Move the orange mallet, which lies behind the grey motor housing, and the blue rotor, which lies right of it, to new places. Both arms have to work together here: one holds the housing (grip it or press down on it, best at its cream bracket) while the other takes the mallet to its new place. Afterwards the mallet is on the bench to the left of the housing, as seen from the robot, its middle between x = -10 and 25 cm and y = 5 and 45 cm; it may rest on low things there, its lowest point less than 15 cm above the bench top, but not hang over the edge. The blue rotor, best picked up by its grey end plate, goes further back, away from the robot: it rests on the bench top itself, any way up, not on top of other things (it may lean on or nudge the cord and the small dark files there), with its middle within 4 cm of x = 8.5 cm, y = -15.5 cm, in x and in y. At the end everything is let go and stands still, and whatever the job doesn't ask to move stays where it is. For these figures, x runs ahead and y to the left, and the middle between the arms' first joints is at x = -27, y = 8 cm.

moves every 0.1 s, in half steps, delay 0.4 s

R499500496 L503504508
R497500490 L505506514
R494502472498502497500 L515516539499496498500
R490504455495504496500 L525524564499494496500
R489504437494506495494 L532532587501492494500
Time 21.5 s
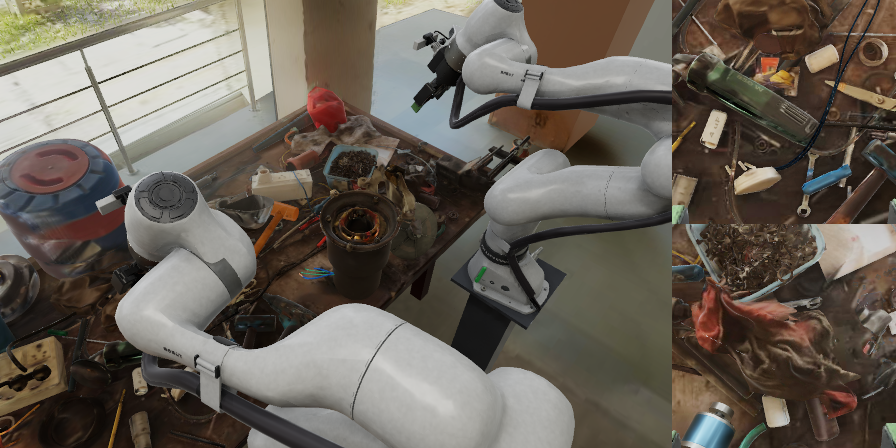C547 R560669522466589531571502571091e657624408 L420663376462586535571502571091e541625283

R486500427492508496494 L535538600502492493500
R488500423492508496495 L534540603502492493500
R491498439494506499500 L524530580504494495500
R492498438494506499500 L524528583502494493493
R492500435493506498500 L526528586504494492493
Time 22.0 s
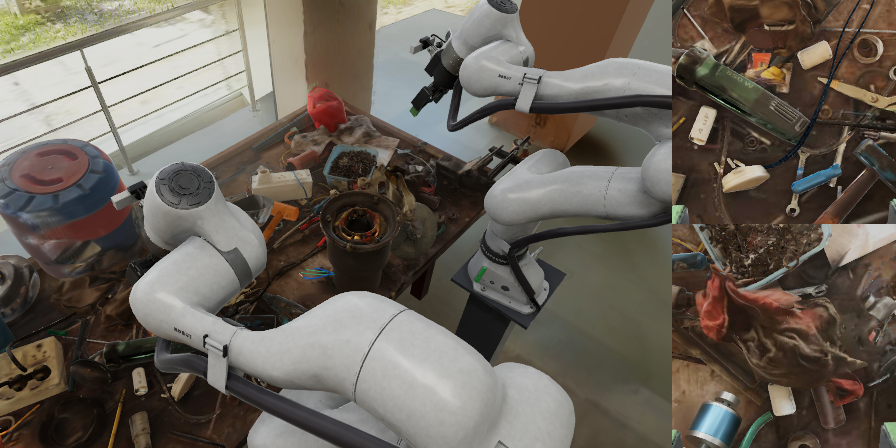C547 R559670516470591530572501569085e657625407 L425667384462587532569503573091e540623286

R491502426492508496500 L532532597504492492495
R492502438493506498500 L526524586505494494500
R491500436495508496492 L527524590504494492500
R491500433493508498492 L528524595504494492500
R488500426492508496494 L533526604504492492500
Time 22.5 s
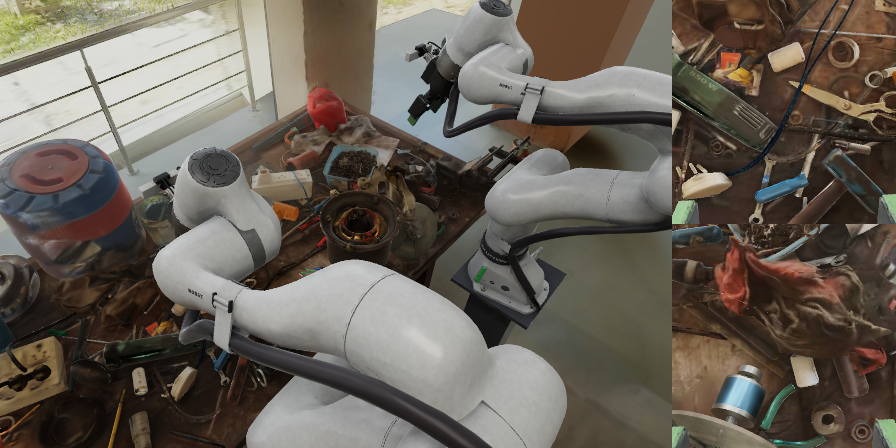C547 R556671506474593527574501567085e659628405 L430674397463588530566502575084e536617291

R492496438493506498500 L528522592504494492500
R491494436495506496500 L530524593503494490495
R491494433492508496500 L531524595503494490495
R489494427492508496500 L533528604503492490500
R491494439495508496500 L527522590504494492500
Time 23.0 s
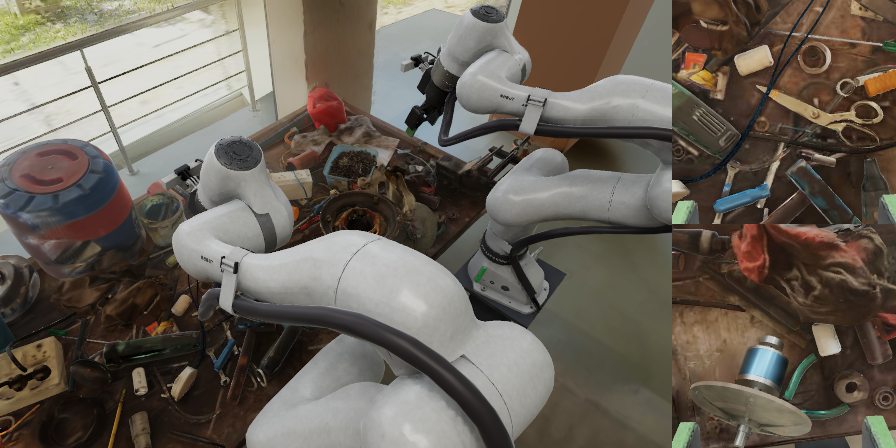C547 R554672495478594525577501564077e660630403 L435680410463589527563502578084e532611298

R491494439495506496492 L526526592504492492500
R491494433492508496492 L522526594504492492500
R491496426491508495494 L526530602504490492500
R492494438492508496500 L520524588502492493500
R489496437494506495500 L520526591502492493495
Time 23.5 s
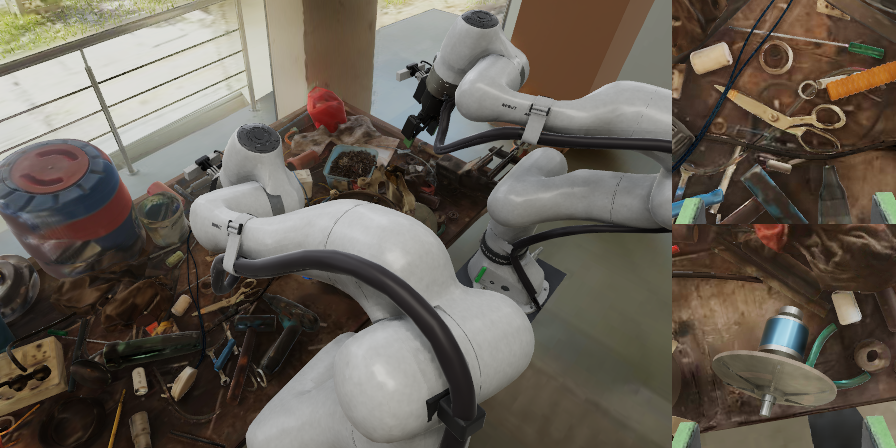C547 R552672485482596522579501561075e661632403 L442685423465590526561501579079e526606307

R488498436494508495500 L520526594502492493495
R486500430492508493500 L523528601502492493500
R489498443494508495500 L518522588501494494500
R487500447492506496495 L520524591501494494500
R482502448491506495495 L521526595502492493500
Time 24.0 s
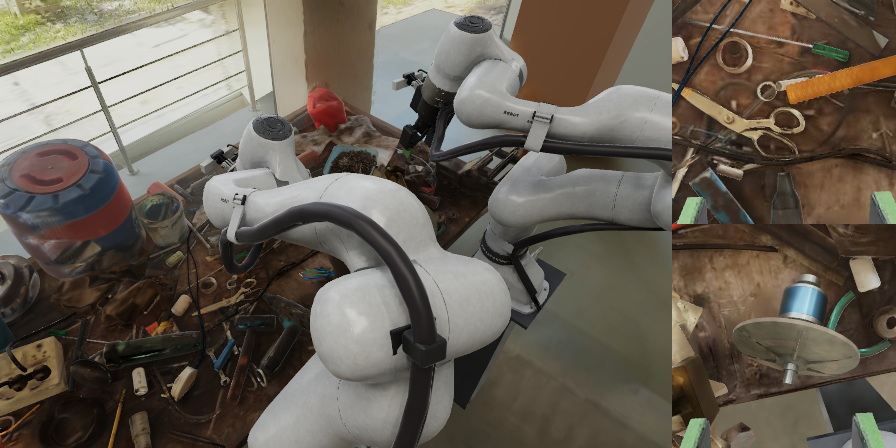C547 R550673475486597519581501558069e662632403 L447691435467591524557499582074e520602317

R480506445491508495500 L525530604502492493500
R483504452492506493500 L522524590504494495500
R484504459492506493500 L522526594504494492495
R485504464494506495500 L525528597504492492495
R485506464494506495500 L528530605503492490500
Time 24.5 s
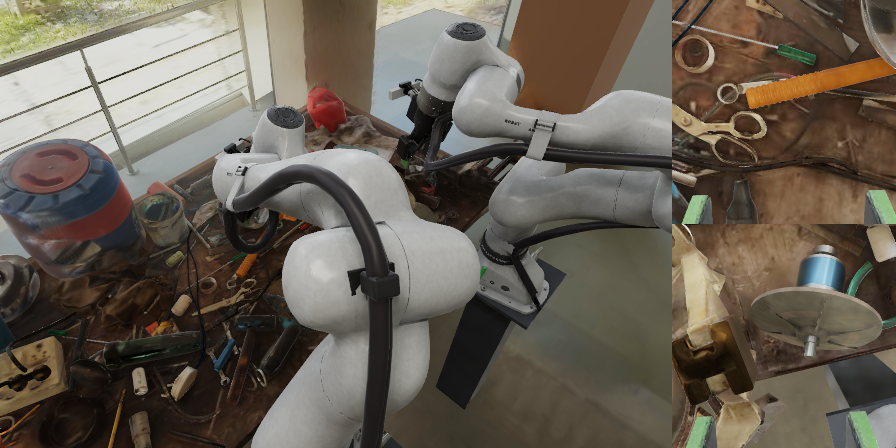C547 R548674466489598516583501556064e661632403 L452697448468592521554499584074e512600329

R487504467494504495500 L526526592503492490500
R489502473495504496500 L526526592501492489500
R493500478495504496500 L527528593500492487500
R494498479495502496500 L530532601499490488500
R495498481 L530528588500492487500
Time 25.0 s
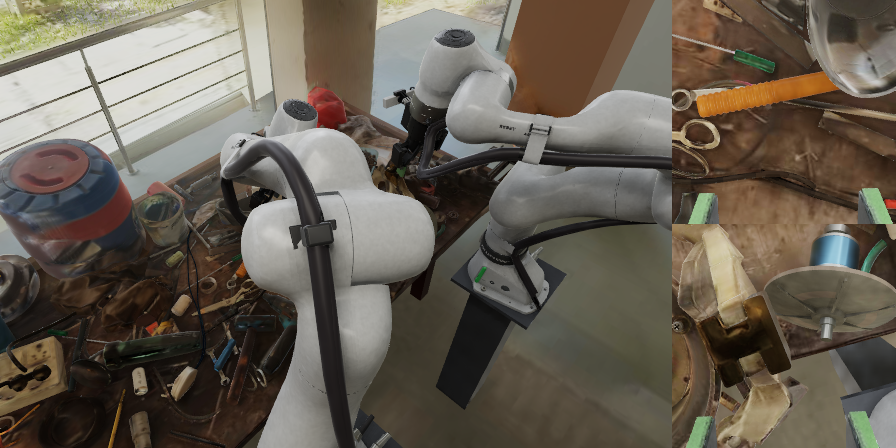C547 R546676461491599514584500554064e660630404 L457702462468593521551498586068e499600340

R495496484 L533534591499492488495
R495496484 L531538592500492490495
R498496484 L531542598498490491500
R498496484 L524534580499492493500
R497496487 L520544578498492494500
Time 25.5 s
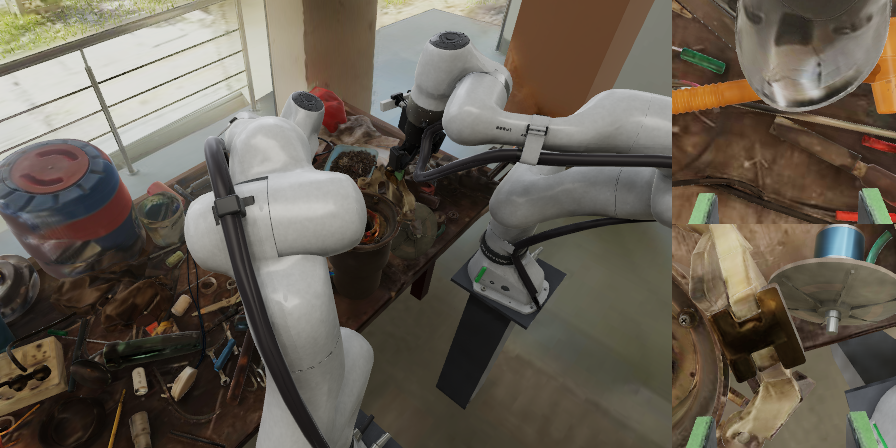C547 R545677460492599513585499553064e659628404 L462707475471594520548496588067e481604351

R498496491 L513554579499492496500
R499498496 L512556577499492496500
L511570575499492496500
L505578572498492497500
L499578564499492498500
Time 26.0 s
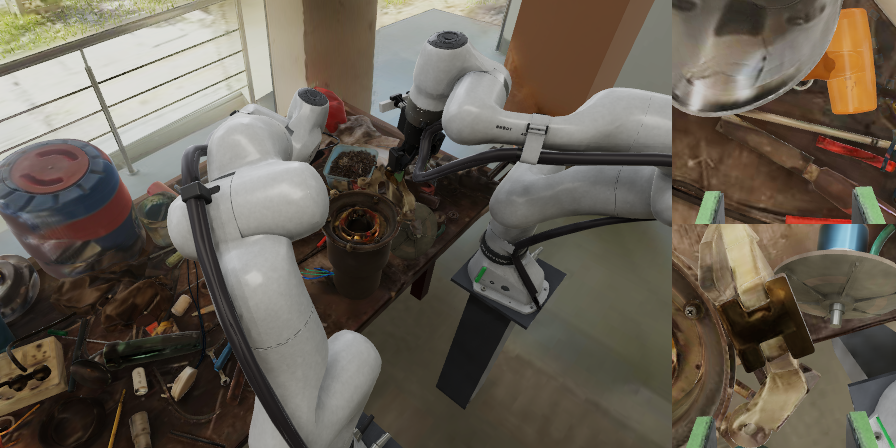C547 R544676458493599512585499553064e658628404 L467715486474595518545495589063e470612363

L497580561499492498500
L494576558500494500500
L495568555
L495552549
L497542545503496500500
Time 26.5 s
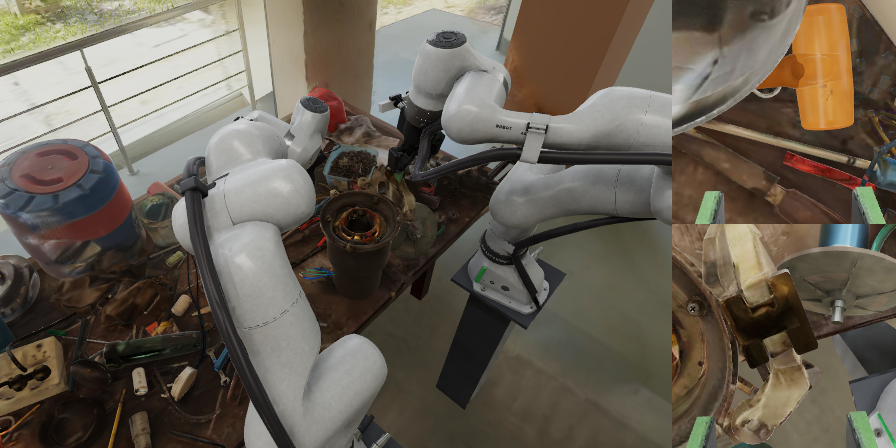C547 R544676458494599512585499553064e658627405 L468729495477596515542496591063e466622375

L496532541504496502500
L497526538504496502500
L497522535504496502500
L497518532504496502500
L496516531504496502500
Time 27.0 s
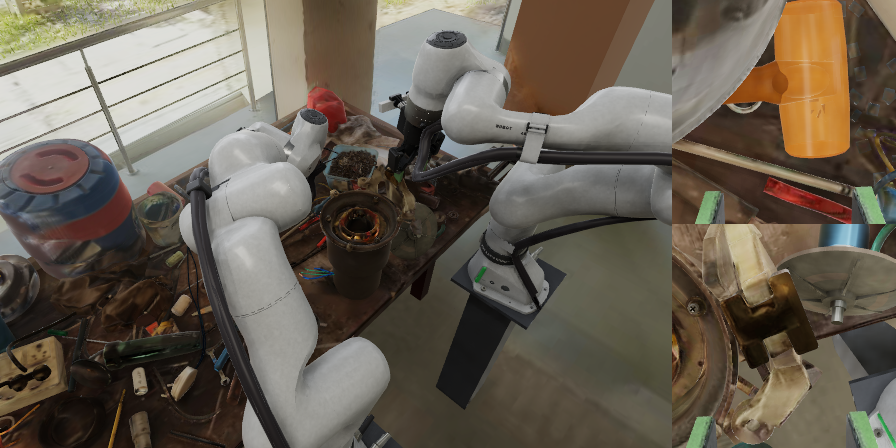C547 R544676458494599512585499553064e658627405 L468740500478597513541497591063e465630382

L496510528505498504500
L496510528505498504500
L496510528505498504500
L498510527504498502500
L498506527506498501500
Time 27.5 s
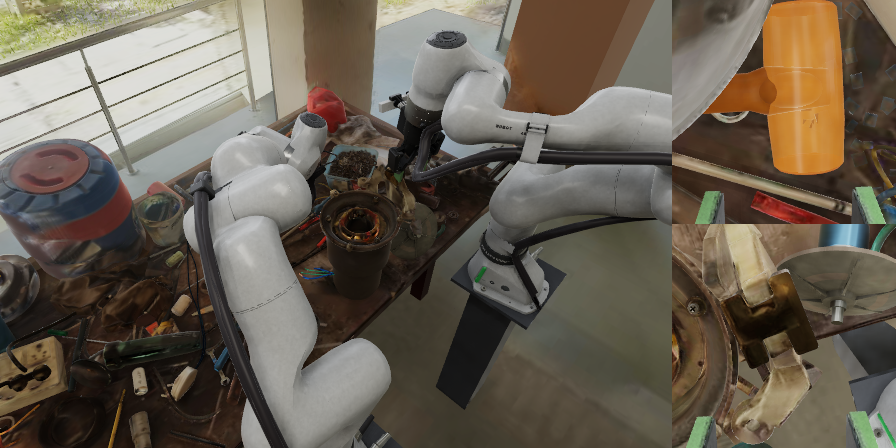C547 R544676458494599512585499553064e658627405 L468744502478597513540497592063e464634385

L498502524506498501500
L498500524505498504500
L500498523505498504500
L499498521505498504500
L499498518
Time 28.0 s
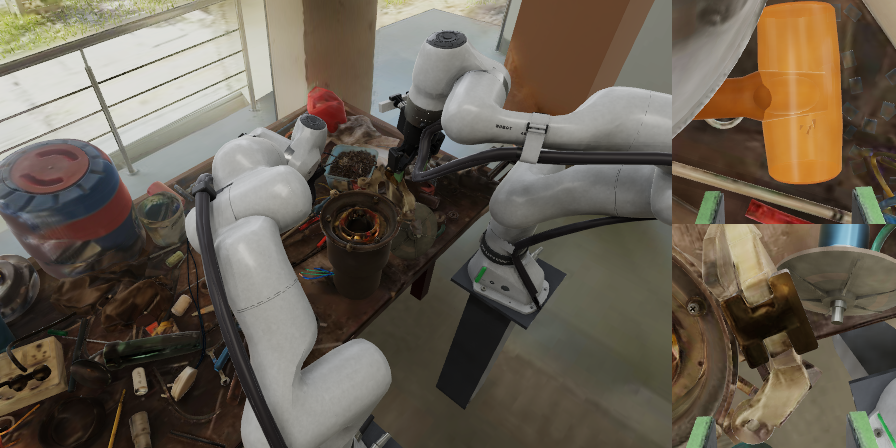C547 R544676458494599512585499553064e658627405 L467746503478597513539497592063e465635386

L500500513
L499502508
hold
hold
hold
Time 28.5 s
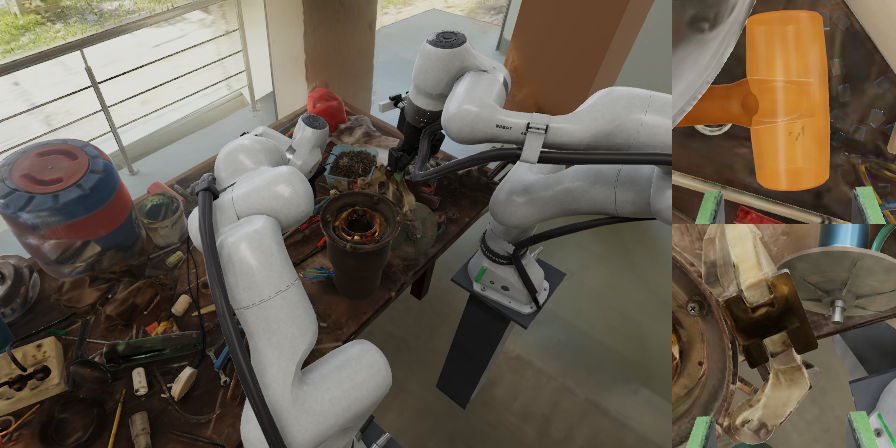C547 R544676458494599512585499553064e658628405 L467746505476596514539496592063e465636387

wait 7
R500512503 L500506497
R500522503 L499516498
R496550505 L496542501
R492576506 L491566505
R489570506 L492564503
R489580509 L490570510
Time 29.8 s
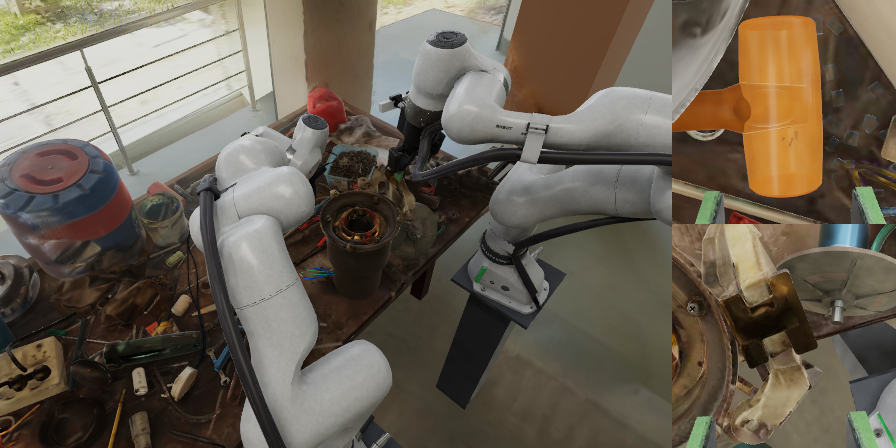C547 R545677458494599512585499552064e658628404 L467746506476596515539495592063e465638388

R487582510 L487570515
R486570508 L488556517
R488554507 L491542515
R487532503 L495524514
R486516501 L496508511
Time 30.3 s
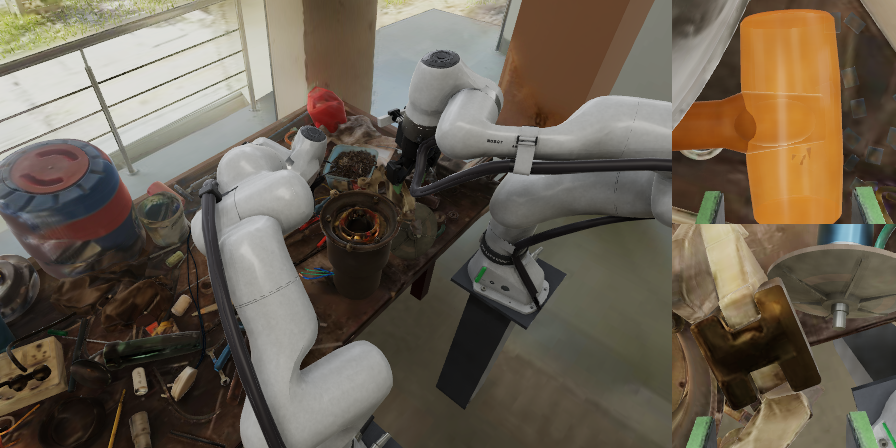C547 R545689459495599511586499551064e658628404 L465757505476596514539496592063e465642390

R486510498 L497500510
R486508498 L498498507
R486508498500496503460 L499500506500500500460
R486508498500496503460 L498502504500500500460
R490506497501498502460 L498502501500500500460
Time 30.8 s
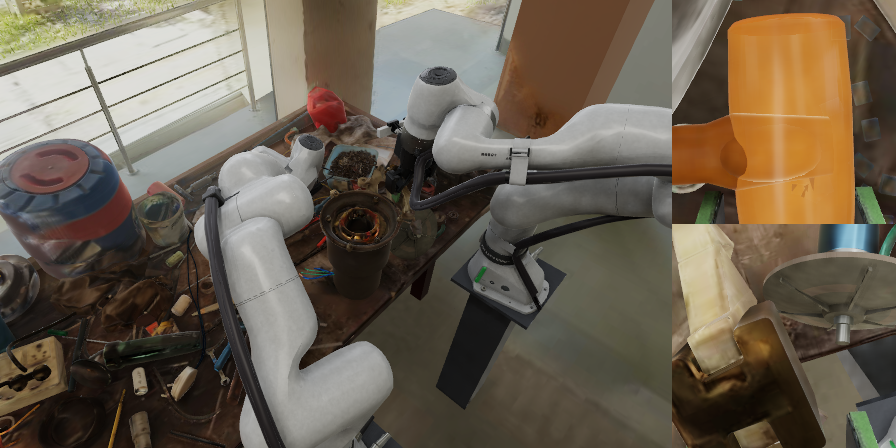C547 R545695460494599512586499551064e659628404 L464762507477596515539496592063e465646392

R493504498500498500460 L497504500500500500460
R496502498500498500460 L497504500500500500460
R498502501500500500463 L497504500500500500460
R498502501500500500463 L497504500
R498502501500500500463 L497504500
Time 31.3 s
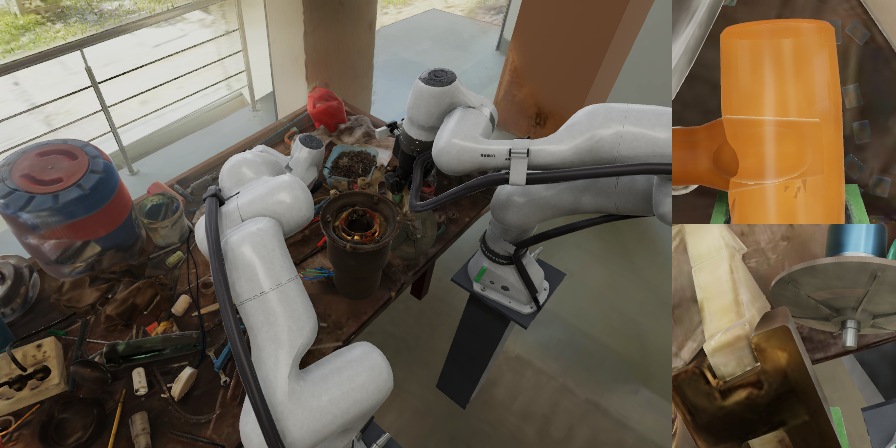C547 R543696460493599512585500552037e659628405 L464762507477596515539495592051e465646392

L497504500
L497504500
L497504500
L497504500
L500500500
L501496502
L510482503
L517466502
Re493504491 L532446498500498500490
Re494504489 L544432494
L541426491500496500490
L538420481497494500490
L531424471496492501490
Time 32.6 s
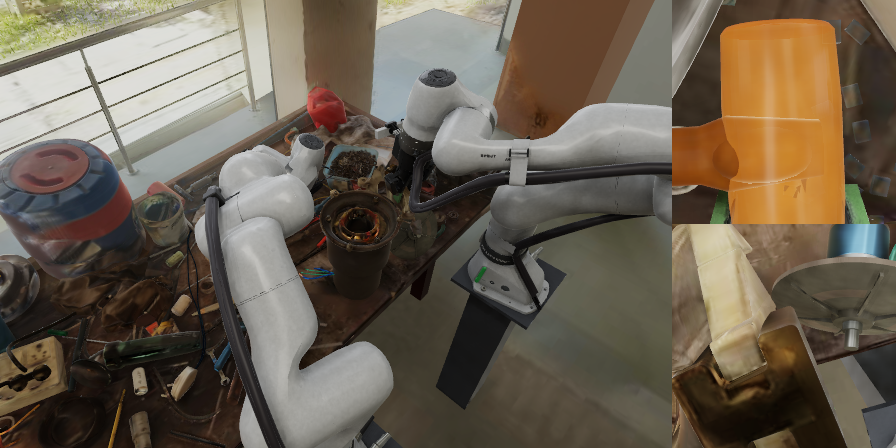C547 R543696460493599512585500552037e659628405 L465762508477596515539495592051e465646392

L525430463494490502490
L522436460494492502490
L521442458494492502490
L519446460493494501490
L518448458493494501490
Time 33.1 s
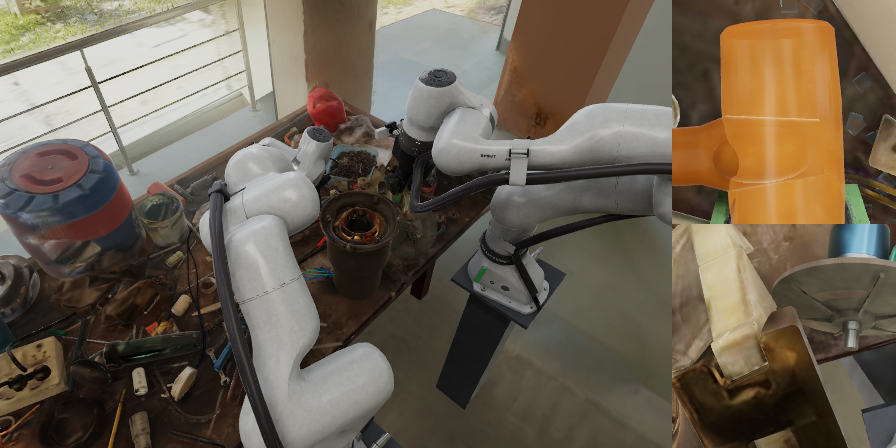C547 R543696460493599512585500553037e659628405 L471755510477596517537492593051e468643392

L516448459494494502490
Re488510479 L516448459494494502490
Re488510479 L513452462494494502490
L510456464494496502490
L509458465494496502490
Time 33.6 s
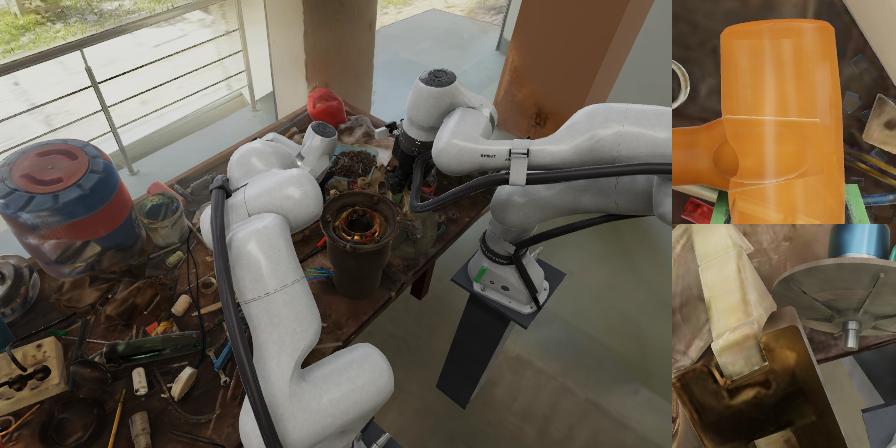C547 R543696460493599512585500553037e659628405 L474752508477596516534492594051e469640391

L508462468494498502490
L508462468494498502490
L507462469494498502490
L505462474494498502490
L501468482
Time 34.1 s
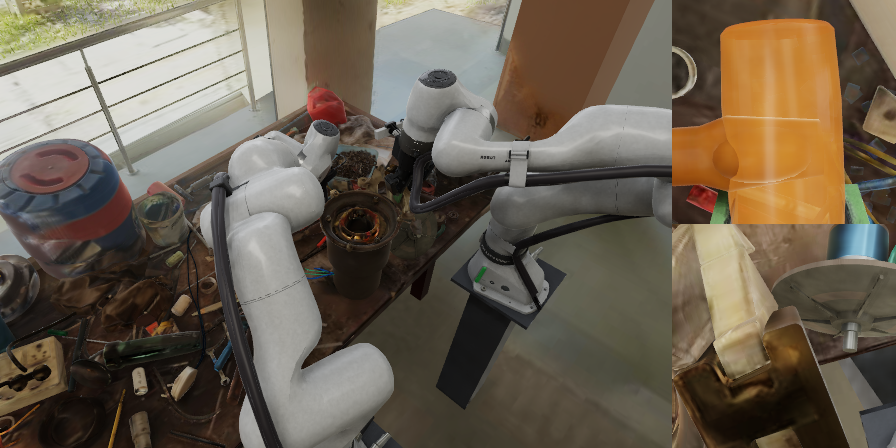C547 R543696460493599513585499553037e659628404 L475751507477596516533492594051e470638390

L498478491
L498492497
hold
L497508502
L499508506
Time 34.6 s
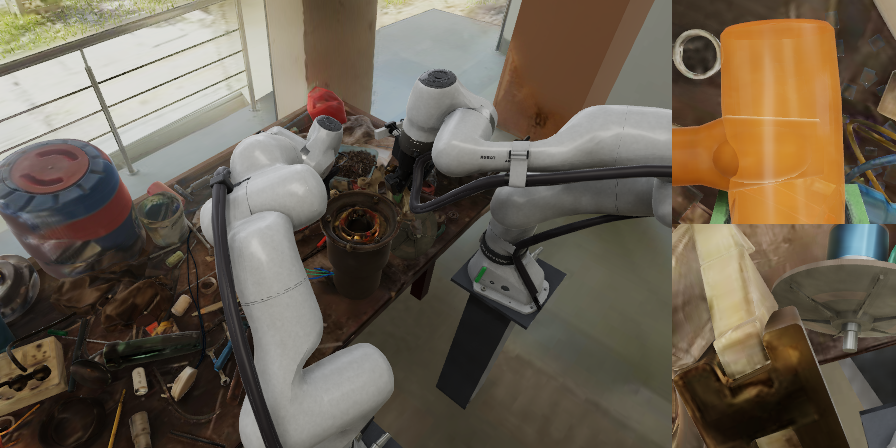C547 R543696460493599513585499553037e658628404 L476746503475596513532495595051e471635388

L501506507
L505504509
L505504509
L505506509
L502506509
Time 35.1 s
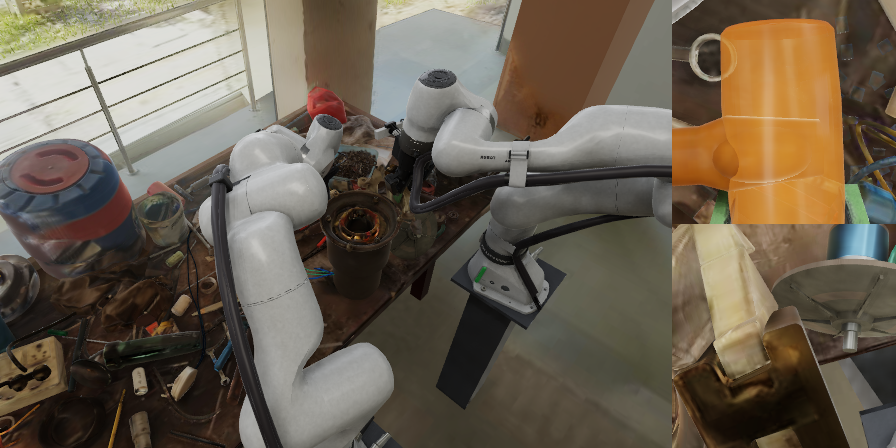C547 R543696460493599513585499553037e658628404 L475745502475596512531496595051e471633387

L502504509
L500502510
L500500510
L499500508
L499500506
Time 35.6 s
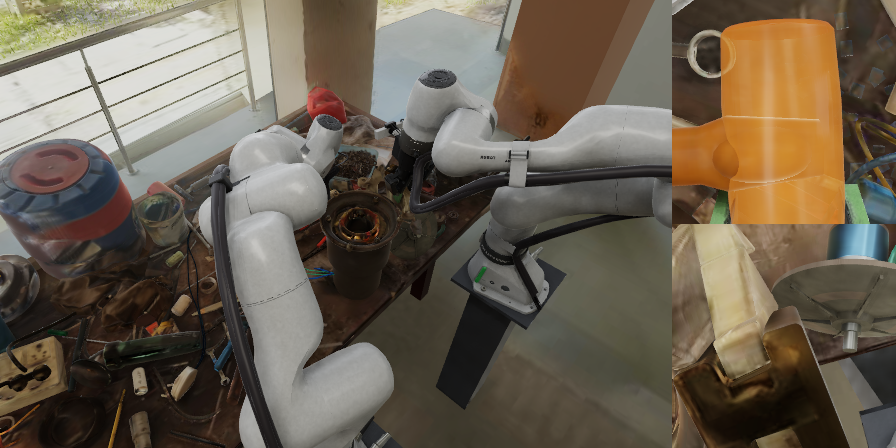C547 R543696460493599513585499553037e658628404 L476746502475596512532496595051e471634387

hold
hold
hold
hold
L502496493499498498490
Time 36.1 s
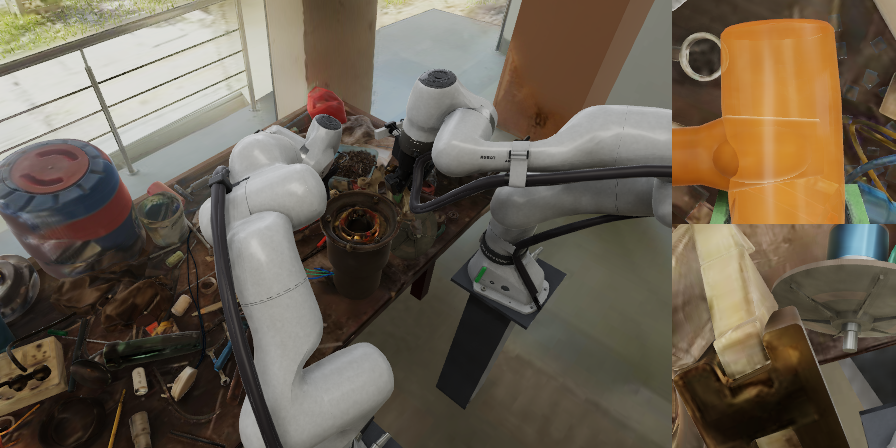C547 R543696460493599513585499553037e658628404 L475746503476596513532495595051e470634387

L507492487500496497490
L516478465498486491490
L523464442497478487490
L522452417496470485490
L517444395495462486490
L509448397495466491490
L496456387495460494490
L487464379496454495490
